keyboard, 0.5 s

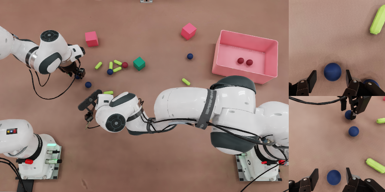R -260 965 310, -44 79 43, 70 1 72, 58. L -388 1005 509, -1 100 0, 97 1 -25, 60. Camera 1032, 0 93 36, 100 0 0

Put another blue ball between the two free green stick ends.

L> f1 x58
